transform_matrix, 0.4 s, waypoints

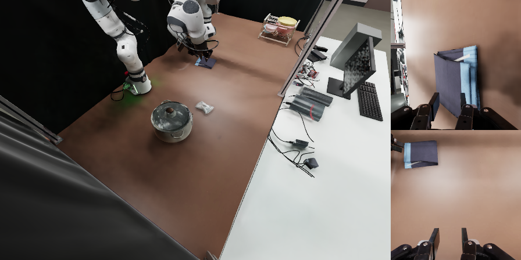R 440 -315 305, 0 42 -91, 100 2 1, 35. L 183 57 61, 82 5 -58, -58 -2 -82, 35. Camera 872 -1143 881, -28 47 -83, 86 52 0
right matrix: -0.021 1.000 -0.002 0.440 0.907 0.020 0.420 -0.315 0.420 0.007 -0.907 0.305; gripper: 0.035
left matrix: 0.055 -0.576 0.815 0.183 -0.998 -0.020 0.053 0.057 -0.014 -0.817 -0.577 0.061; gripper: 0.035

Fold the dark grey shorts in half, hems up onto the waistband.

right matrix: -0.021 1.000 -0.004 0.440 0.908 0.021 0.419 -0.316 0.419 0.006 -0.908 0.304; gripper: 0.034
left matrix: 0.055 -0.581 0.812 0.172 -0.998 -0.024 0.051 0.056 -0.010 -0.814 -0.581 0.071; gripper: 0.034
